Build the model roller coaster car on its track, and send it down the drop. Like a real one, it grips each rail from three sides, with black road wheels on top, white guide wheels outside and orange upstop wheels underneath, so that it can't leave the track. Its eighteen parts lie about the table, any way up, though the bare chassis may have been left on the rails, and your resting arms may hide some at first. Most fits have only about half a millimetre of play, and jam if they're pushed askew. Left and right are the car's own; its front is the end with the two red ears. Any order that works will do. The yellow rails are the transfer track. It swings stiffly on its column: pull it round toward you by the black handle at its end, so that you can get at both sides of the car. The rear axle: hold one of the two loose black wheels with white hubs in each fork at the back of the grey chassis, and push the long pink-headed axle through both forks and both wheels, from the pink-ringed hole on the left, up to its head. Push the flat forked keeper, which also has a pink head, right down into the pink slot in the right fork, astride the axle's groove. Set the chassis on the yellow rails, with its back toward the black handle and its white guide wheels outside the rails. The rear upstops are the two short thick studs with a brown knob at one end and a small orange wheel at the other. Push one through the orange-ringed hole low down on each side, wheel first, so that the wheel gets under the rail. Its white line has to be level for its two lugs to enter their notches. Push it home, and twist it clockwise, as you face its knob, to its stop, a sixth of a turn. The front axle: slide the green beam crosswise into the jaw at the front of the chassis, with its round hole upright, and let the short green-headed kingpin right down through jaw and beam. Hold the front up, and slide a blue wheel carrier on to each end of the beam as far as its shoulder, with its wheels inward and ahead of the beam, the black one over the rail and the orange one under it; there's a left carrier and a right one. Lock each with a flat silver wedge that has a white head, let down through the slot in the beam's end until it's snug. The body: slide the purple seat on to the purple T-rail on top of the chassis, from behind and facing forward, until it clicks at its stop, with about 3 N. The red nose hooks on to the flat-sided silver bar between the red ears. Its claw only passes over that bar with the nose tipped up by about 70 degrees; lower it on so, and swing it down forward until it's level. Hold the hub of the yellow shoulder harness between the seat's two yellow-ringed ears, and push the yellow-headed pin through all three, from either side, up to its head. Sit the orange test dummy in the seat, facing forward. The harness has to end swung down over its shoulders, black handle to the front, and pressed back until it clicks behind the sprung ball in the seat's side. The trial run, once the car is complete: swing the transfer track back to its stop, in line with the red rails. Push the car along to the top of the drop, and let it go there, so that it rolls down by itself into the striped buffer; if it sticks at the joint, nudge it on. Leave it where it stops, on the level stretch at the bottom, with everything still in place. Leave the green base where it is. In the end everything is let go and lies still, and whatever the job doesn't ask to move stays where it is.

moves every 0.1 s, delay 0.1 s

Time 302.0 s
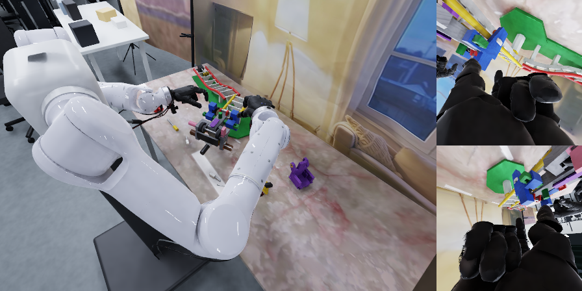C548 R525629407435562545448507415033e498605285 L483644441585519452550497587036e349619437

R494508478493501492500
R490514483494501493500
R488522480492503490500
R487520482493502492500
R485521483492501492500
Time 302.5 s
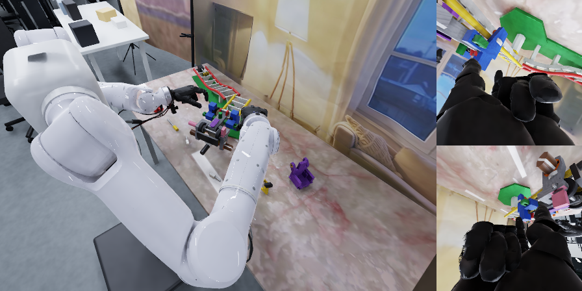C548 R522636395450578538445505416029e496599273 L483644441585519452550497587036e349619437

R485525480491502489500
R486521484493501493500
R485521484492501493500
R487525481490502489500
R486519487493501493500
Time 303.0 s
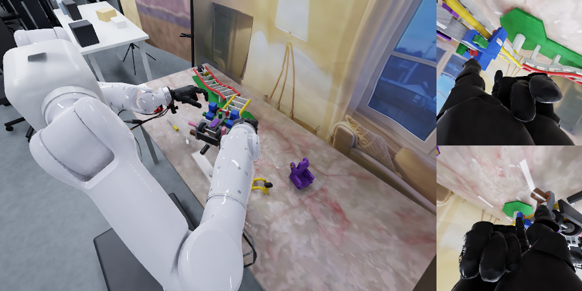C548 R518646386466590527442503418029e493595267 L483644441585519452550497587036e349619437

R486520487493501493500
R488525483491502488500
R482531480489502488500
R480531481489502489500
R485519489494501494500
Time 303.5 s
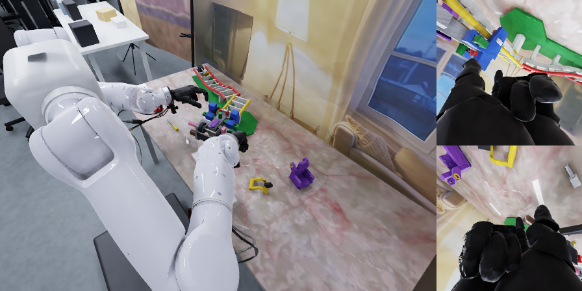C548 R513658378488598512439502421029e491595265 L483644441585519452550497587036e349619437

R482520493496501497500
R482525492495502494500
R475529491494501495500
R482518495496500498500
R484514498
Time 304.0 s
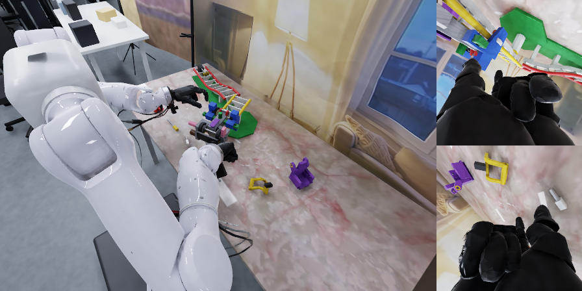C548 R506669373499600503437501422029e489600266 L483644441585519452550497587036e349619437

R486513500
R485515498499500500500e491512501
R488512499e492511500
R490510499
R493508499
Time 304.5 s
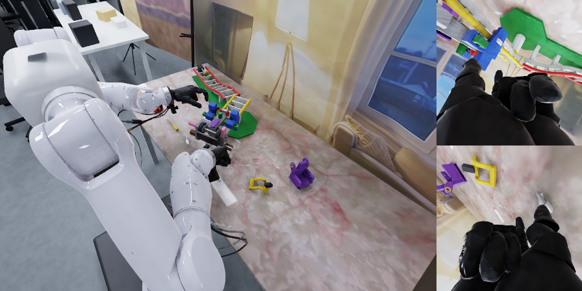C548 R501675372500600501437501422029e486604266 L483644441585519452550497587036e349619437

R492507499
R492506500
R492507500
R493507500500500499500
R495504500
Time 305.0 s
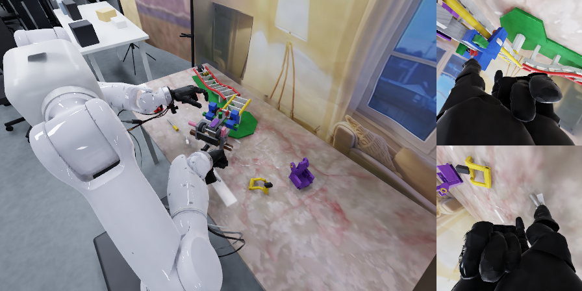C548 R498678372500600501437501422029e485606266 L483644441585519452550497587036e349619437

R496502500
R498501500
R498501500
R498501500
hold
hold
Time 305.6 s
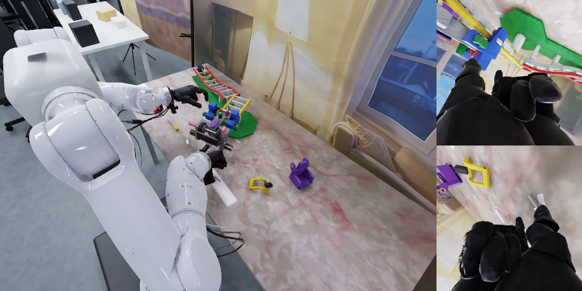C548 R497678372501600501437501422029e484607267 L483644441585519452550497587036e349619437

hold
R496510503
R493518505500499500500
R491519504
R496511502
R496509502499499501500
R497509503
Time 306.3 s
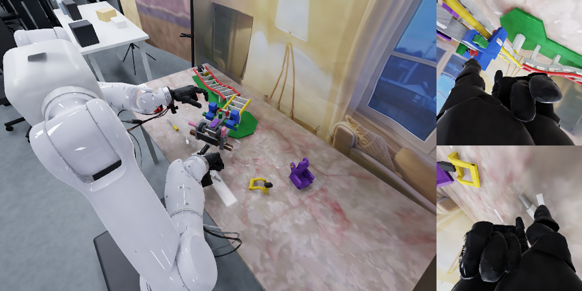C548 R495685374500600501438501421029e483611269 L483644441585519452550497587036e349619437

R497509503
R497507503
R498505502
R498505502500500500493
R498505502500500500493
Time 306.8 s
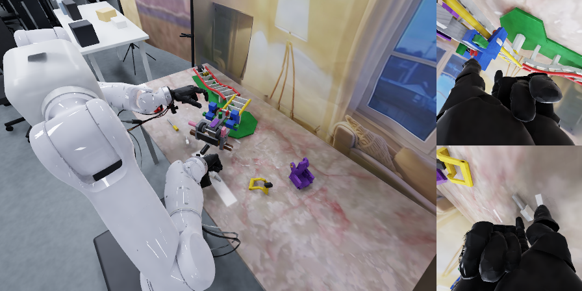C548 R493689375500600500439500421027e482613271 L483644441585519452550497587036e349619437

R497506502
R498504501
R499502500500500500479
R500501500500500500479
R500500500500500500494
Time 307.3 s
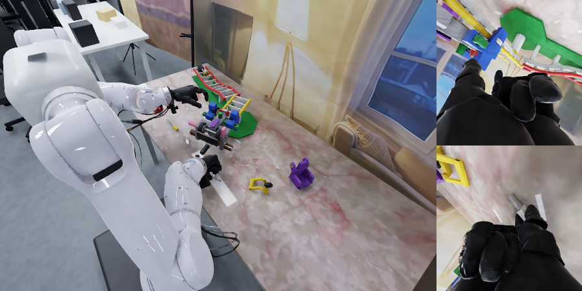C548 R492690376500600500439500421009e481613271 L483644441585519452550497587036e350619437

R500500500500500500494
R500500500500500500494
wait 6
R504484497502500502494 L511482496499503498500
R508467494504499505494 L522464492497506496500
R518459492508499509494 L529452490497507493500
R523460491510499513494 L529452488496508492500
R526463495510499513494 L530458480495509492500
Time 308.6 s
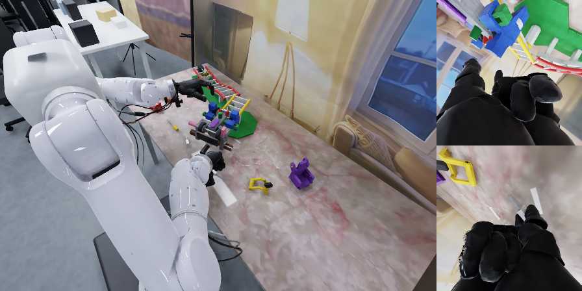C548 R495679373487599509440499420009e485605266 L491631437582513444557499582036e355620439

R525464501511498513494 L531464473495509491500
R522469508510499511494 L528474471495509493500
R521475511508500508494 L524482474496508494500
R515478514507499509494 L522484477496507494500
R517478515507499509494 L521489474496508494500
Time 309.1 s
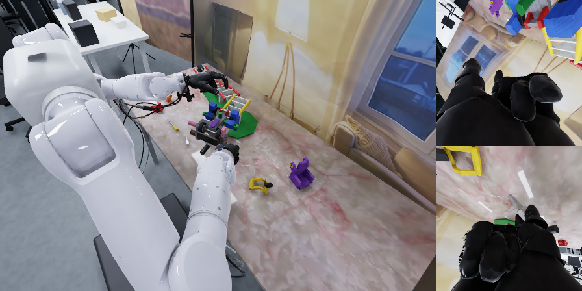C548 R504664376461589525442497419009e488594262 L505615423572496431569496572036e369626438

R518476517509499509494 L521492471495509494500
R516479516508500509494 L519495474495508495500
R515481515507500509494 L514507475496508495500
R513481515508499509494 L510518473496508494500
R514481515508499509494 L509526473496507495500e511510482
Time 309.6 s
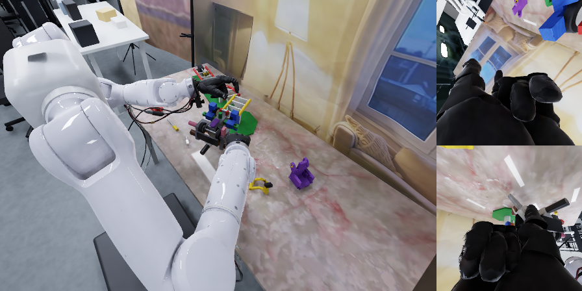C548 R509655383447578534444498417009e490596265 L513614411561483422578493562036e378629434

R515480516509499512494 L505517484497504498500
R517478518511499514494 L502508495
R518479518511500514494
R517480518511500514494
R516481517511499515494
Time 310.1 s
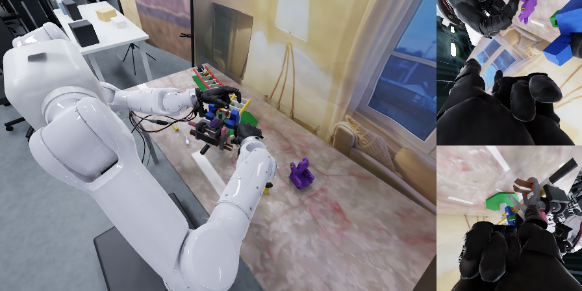C548 R515646391429555544446499416009e492603272 L514619406556479420581492559036e380631430

R516483517511499515494
R516483517511499515494e502518526
R515483517511499515494
R515483517512500515494
R514484517511500515494
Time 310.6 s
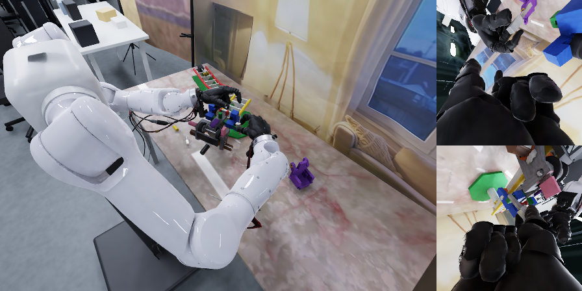C548 R522637399416522550449500414009e493611284 L514619406556479420581493559036e380631430

R508491511506500508494
R499499511503500503494
R493501512503499503494
R491502512503499503494
R495501510503500503494
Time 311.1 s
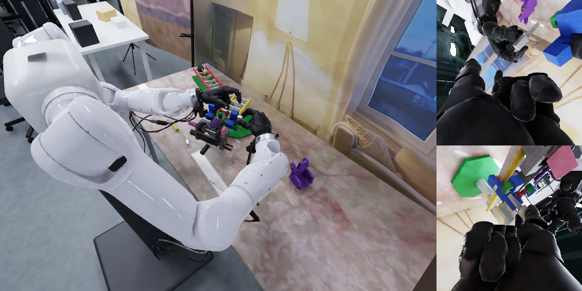C548 R522635406414507551449502414009e494615292 L514619406556479420581493559036e380631430

R496501508502500502494
R495501506501499502494
R496500506501499502494
R497500506502500502494
R496499507
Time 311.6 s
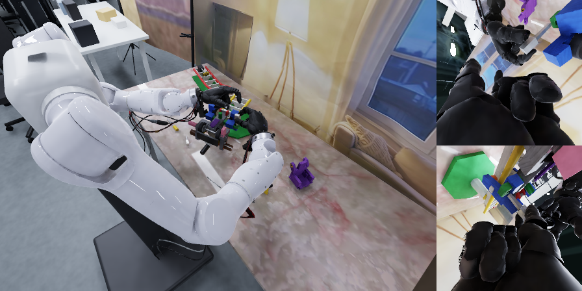C548 R520636410414501551449502414009e493617296 L514619406556479420581493559036e380631430

R497500504
R499500502
hold
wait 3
R500501501499499501494
R500502501497499502494
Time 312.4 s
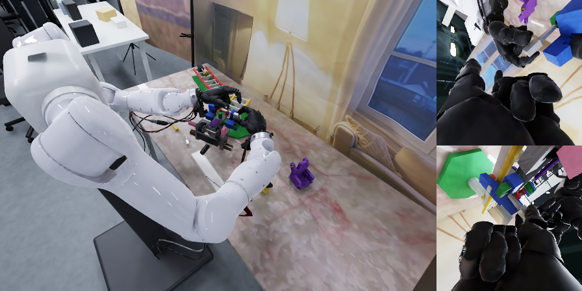C548 R519637411414501551449502414009e492618297 L514619406556479420581493559036e380631430

R501503501
R501503500
R500503500
R499503500
R500503500
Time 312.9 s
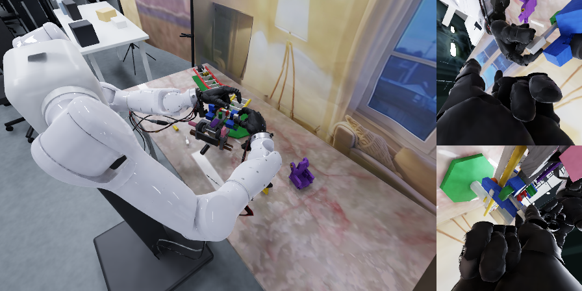C548 R519638411414501550450499414009e493617298 L514619406556479420581493559036e380631430

R500504500
R500503500
hold
hold
hold
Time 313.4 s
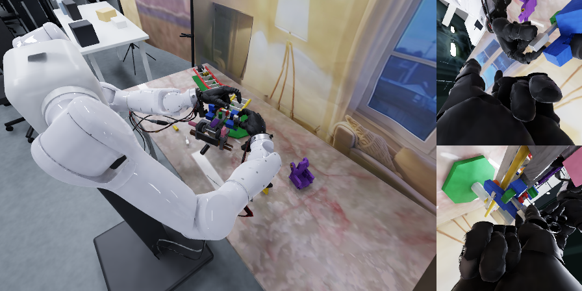C548 R519640411414501550450499414009e492618298 L514619406556479420581493559036e380631430

hold
R500503500
R500506500
R500508501
R500506501
R500506500
R500507500
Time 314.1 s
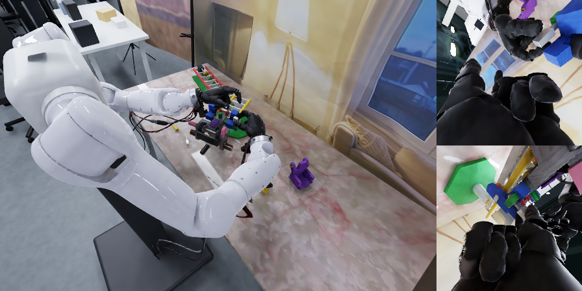C548 R519642411414501550450499414009e492618300 L514619406556479420581493558036e380631430

R500506500
R500503500
hold
hold
hold
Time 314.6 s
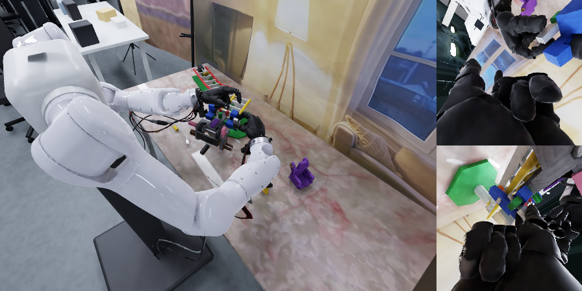C548 R520644411414500550450499414009e492619301 L514619406556479420581493558036e380631430

R499501500499500499514
R499501500499500499512
R500500500500500500507
R500500499
hold
hold
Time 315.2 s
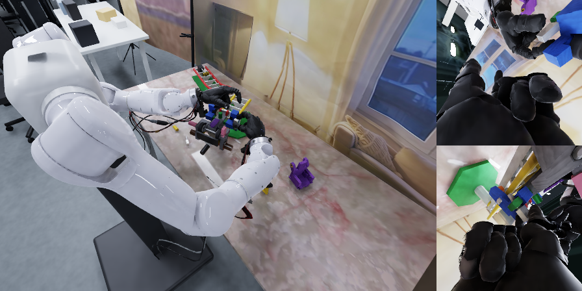C548 R519644411414501550450499414015e492619300 L514619406556479420581493558036e380631430

R506493497500500500506
R511488494500500500506
R518480491500500499509
R521475489500500499507
R515483494
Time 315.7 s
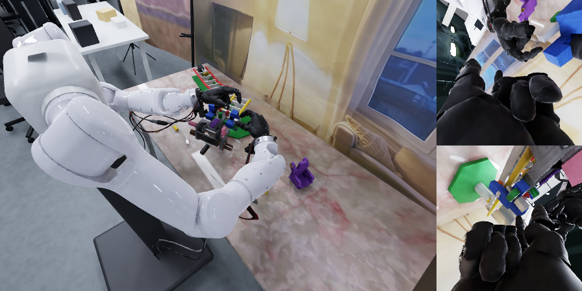C548 R524639408413501550450498413023e494617299 L514619406556479420581493558036e380631430

R506493499
R500499500
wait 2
L489496506508501504500
L478491512515503507500
L471488518518503506493
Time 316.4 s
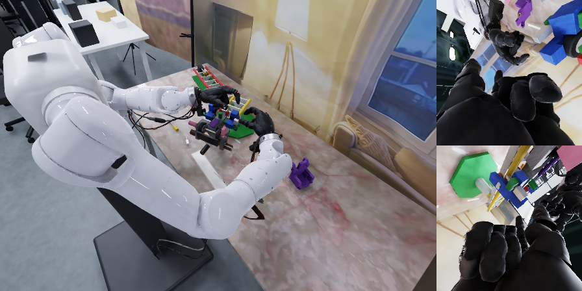C548 R526636407413502550450499413025e495615298 L512620407555487418582493556037e377629433

L470491519518503507493
L471503518516503507494
L472509518515502505500
L477513514511502505500
L477515513510502505500
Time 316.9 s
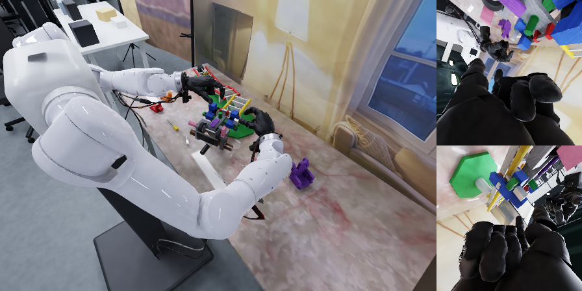C548 R526636407413502550450499413025e495615298 L498620415550517415586488549028e364618446

L475518516512502505500
L475519516512502506500
L475519515512502506500
L474520515512502505500
L475520515511502505500
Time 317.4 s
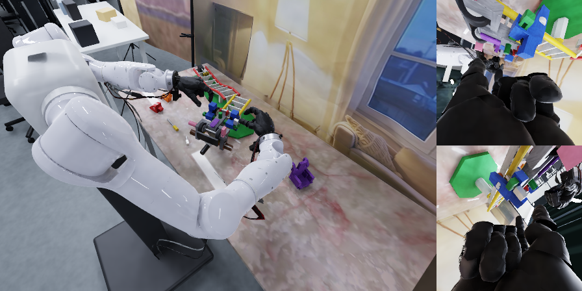C548 R526636407413502550450499413025e495615298 L485630422544539419589487543028e354607452

L476520514511502506500
L476521514512502506500
L478520513512501506500
L478522512511501507500
L477524511511502507500
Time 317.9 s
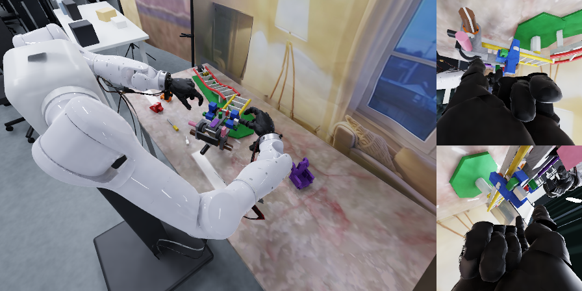C548 R526636407413502550450499413025e495615298 L474640430537559429592487537028e347597455

L478523511511501506500
L478523511511501506500
L477525511511502507500
L479523511510501507500
L480526510511501507500
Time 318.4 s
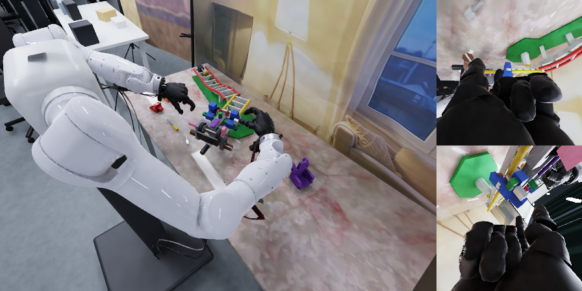C548 R526636407413502550450499413025e495615298 L462653437527578443594491532028e343590456

L480529509513501507500
L483525506510501507500
L491527498510501507500
L497531493512501506500
L500528488509501505500
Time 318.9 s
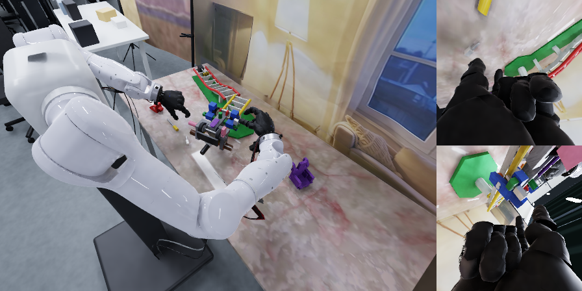C548 R526636407413502550450499413025e495615298 L456666439516590460596495529028e343591455

L503522488506501504500
L506517489505500503500
L506514490504500502500e506522490
L506511491503500502500e505518491
L504509494
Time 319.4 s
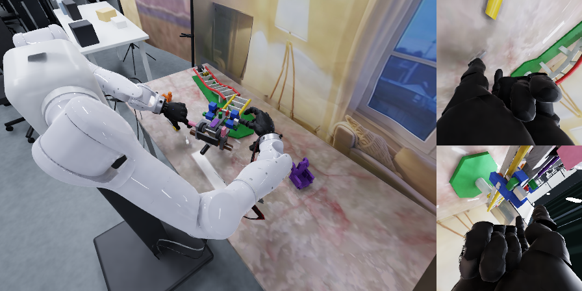C548 R526636407413502550450499413025e495615298 L458676434510595471596498527028e347602451

L503507495502500501500
L502506496
L503505495501500501500
L503506497502500501500
L503506496502501501500
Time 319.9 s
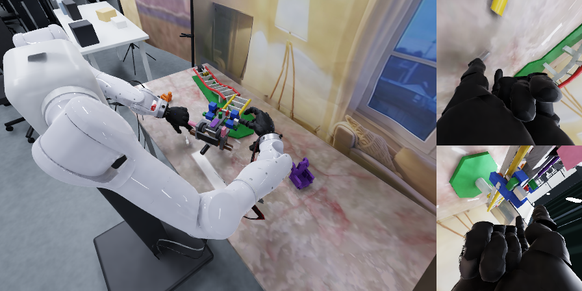C548 R526636407413502550450499413025e495615298 L459680431508596474596500527028e349607449

L501504497
hold
hold
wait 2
L502508494
L503514488
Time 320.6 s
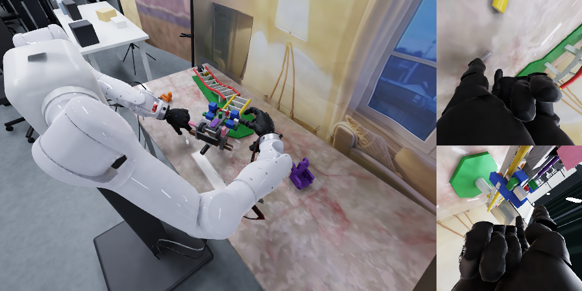C548 R526636407413502550450499413025e495615298 L460681430507597475596500527028e350609449

L502516486500501500500
L500510492
L500508493
L502507493
L501508492
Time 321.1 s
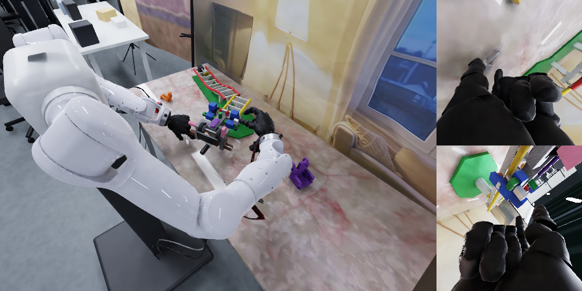C548 R526636407413502550450499413025e495615298 L461687426507597476597500525028e352613446

L500507494
L500505496
L500505495499500500494
L501505495500500500494
L501506494
